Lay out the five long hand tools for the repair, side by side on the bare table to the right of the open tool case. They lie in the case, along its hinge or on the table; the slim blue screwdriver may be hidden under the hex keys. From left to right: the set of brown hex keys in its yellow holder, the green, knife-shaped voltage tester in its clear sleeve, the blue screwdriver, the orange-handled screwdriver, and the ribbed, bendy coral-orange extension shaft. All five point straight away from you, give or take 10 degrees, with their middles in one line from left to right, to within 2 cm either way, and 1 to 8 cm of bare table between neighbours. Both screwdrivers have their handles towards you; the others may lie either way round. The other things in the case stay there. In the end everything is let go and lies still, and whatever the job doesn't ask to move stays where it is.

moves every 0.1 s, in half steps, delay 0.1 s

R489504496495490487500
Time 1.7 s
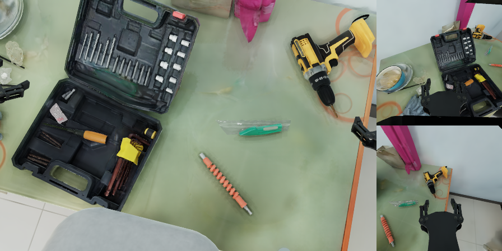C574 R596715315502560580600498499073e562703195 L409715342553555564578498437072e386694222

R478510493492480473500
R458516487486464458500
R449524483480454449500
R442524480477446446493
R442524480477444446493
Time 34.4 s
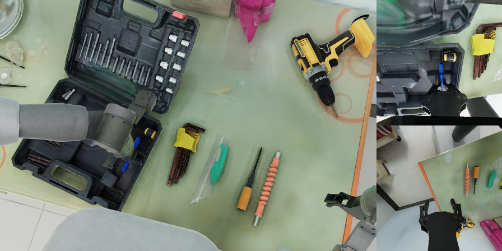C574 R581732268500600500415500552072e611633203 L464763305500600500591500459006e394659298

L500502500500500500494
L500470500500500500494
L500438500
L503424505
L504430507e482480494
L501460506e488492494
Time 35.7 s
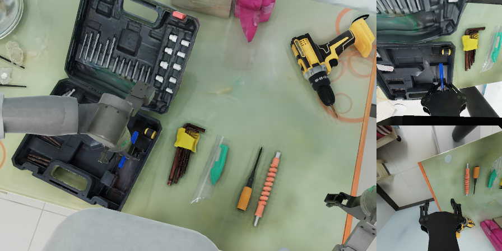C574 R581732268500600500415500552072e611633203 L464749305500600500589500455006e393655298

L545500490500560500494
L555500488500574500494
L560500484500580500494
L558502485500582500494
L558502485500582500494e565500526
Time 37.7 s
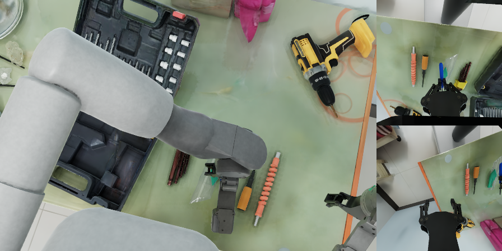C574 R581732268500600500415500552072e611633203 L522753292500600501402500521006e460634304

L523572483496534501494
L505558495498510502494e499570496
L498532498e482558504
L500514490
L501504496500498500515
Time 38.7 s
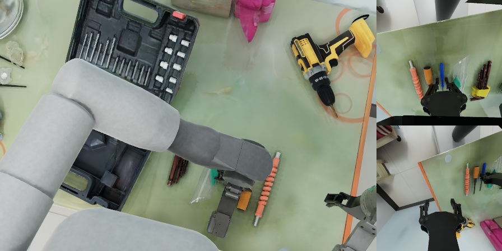C574 R581732268500600500415500552072e611633203 L525765289500600499407500536020e461651303

L499500504
hold
hold
hold
hold
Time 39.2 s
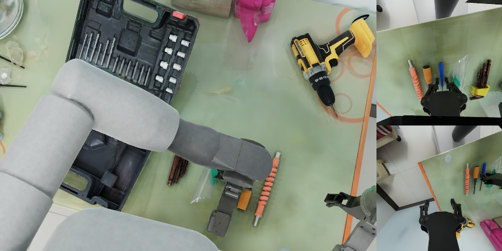C574 R581732268500600500415500552072e611633203 L525765289500600500407500536020e458650304

hold
L500470500
L500440500
L478412513502496498507e447462527
L452400521502492498507e419454533
L416412529500486498515
L399426533500482500511
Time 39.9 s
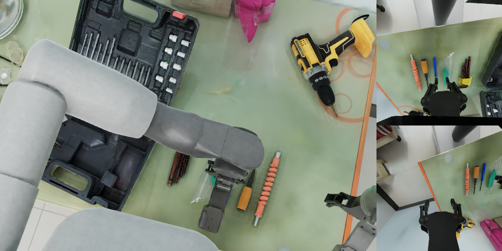C574 R581732268500600500415500552072e611633203 L516746292500600500405501530029e445642308

L384436539500480500518
L386434538500482500512
L384436539500480500518
L384438539502480500512
L385438536502482500518e376440459
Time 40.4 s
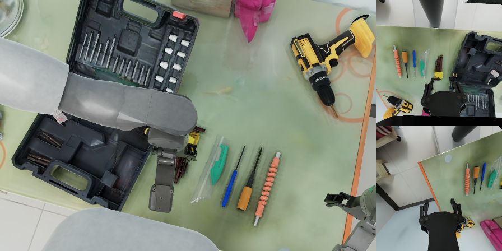C574 R581732268500600500415500552072e611633203 L486730302500600500401500513056e415630308

L389440534500482500512e383444447
L414452530502486500511
L439466522502490500506
L471484509
L493494504e496486493
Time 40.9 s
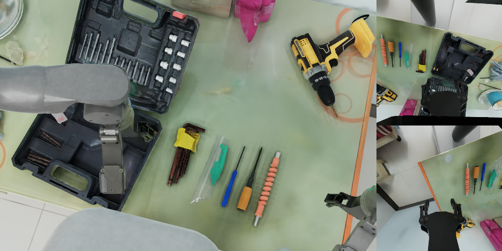C574 R581732268500600500415500552072e611633203 L467720308500600500400500502071e394622299

Le506488499
hold
hold
hold
hold
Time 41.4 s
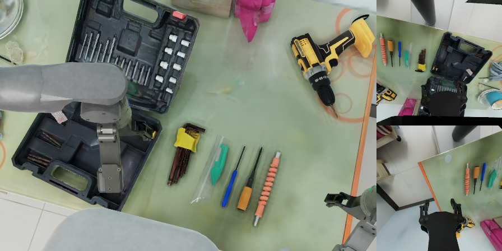C574 R581732268500600500415500552072e611633203 L467720307500600500400500502072e394621299

hold
hold
hold
hold
hold
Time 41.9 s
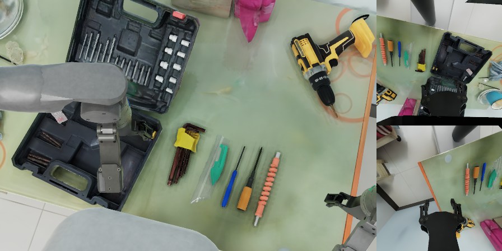C574 R581732268500600500415500552072e611633203 L467720307500600500400500502072e394621299

hold
hold
hold
hold
hold
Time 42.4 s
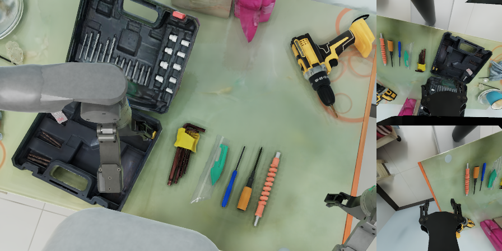C574 R581732268500600500415500552072e611633203 L467720307500600500400500502072e394621299

done
